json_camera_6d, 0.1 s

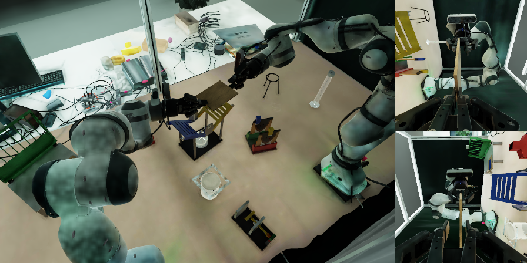R 145 -208 1084, -74 54 -40, 0 60 80, 35. L 28 -117 1022, 98 -15 11, 0 -60 -80, 5. Camera 1154, 0 -60 -80
{"right": {"position": [0.145, -0.208, 1.084], "rotation": [-0.674, -0.592, 0.442, 0.004, 0.596, 0.803], "gripper": 0.035}, "left": {"position": [0.028, -0.117, 1.022], "rotation": [-0.184, -0.787, 0.589, 0.001, -0.600, -0.800], "gripper": 0.005}}

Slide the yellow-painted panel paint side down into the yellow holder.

{"right": {"position": [0.136, -0.198, 1.084], "rotation": [-0.676, -0.584, 0.450, 0.006, 0.606, 0.795], "gripper": 0.036}, "left": {"position": [0.028, -0.117, 1.022], "rotation": [-0.185, -0.786, 0.590, 0.002, -0.601, -0.799], "gripper": 0.000}}
